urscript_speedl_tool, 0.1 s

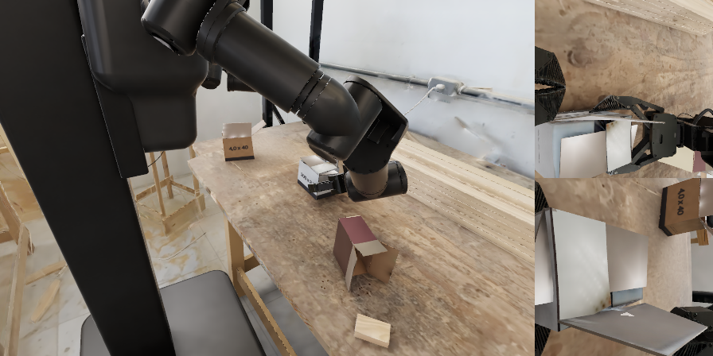R 176 547 875, -35 53 77, 91 0 41, 78. L 214 465 990, 32 65 -69, -91 -1 -42, 0. Camera 576, 0 51 86, 100 0 0

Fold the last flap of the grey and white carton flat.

speedl(in_tool([0.000, 0.000, 0.000, 0.00, 0.00, 0.00]), a=5) # right
rq_move(62) # right
speedl(in_tool([0.068, 0.043, -0.018, 0.00, 0.00, 0.00]), a=5) # left
rq_move(255) # left
